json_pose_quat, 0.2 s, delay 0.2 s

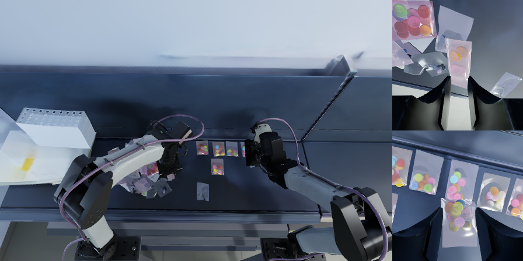R 338 -202 63, 74 15 -66, 21 -98 2, 45. L 246 115 68, 18 6 -98, 32 -95 0, 23. Camera -83 35 898, 53 -1 -85, 1 -100 2
{"right": {"position": [0.338, -0.202, 0.063], "rotation": [0.036, -0.905, -0.101, -0.411], "gripper": 0.045}, "left": {"position": [0.246, 0.115, 0.068], "rotation": [0.017, -0.983, -0.160, -0.092], "gripper": 0.023}}

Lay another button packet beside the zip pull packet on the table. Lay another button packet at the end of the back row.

{"right": {"position": [0.362, -0.262, 0.078], "rotation": [0.034, -0.889, -0.078, -0.451], "gripper": 0.042}, "left": {"position": [0.264, 0.063, 0.069], "rotation": [0.014, -0.989, -0.102, -0.110], "gripper": 0.020}}
